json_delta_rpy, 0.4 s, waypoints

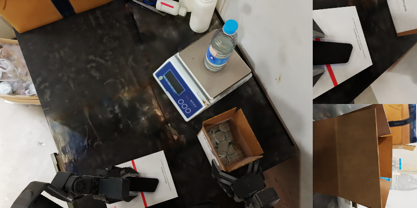R 332 -214 89, 92 28 -27, 29 -96 0, 84. L 281 59 19, -11 -63 -77, -99 17 0, 49. Camera 311 -36 866, 23 0 -97, -12 -99 -3

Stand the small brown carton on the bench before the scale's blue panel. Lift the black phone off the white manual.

{"right": {"position": {"x": 1.1, "y": 0.6, "z": 6.8}, "rotation": {"roll": 0.0, "pitch": -0.1, "yaw": 0.0}, "grip": 0.70}, "left": {"position": {"x": -0.1, "y": 0.4, "z": -0.9}, "rotation": {"roll": -0.1, "pitch": 0.2, "yaw": 0.2}, "grip": 0.32}}
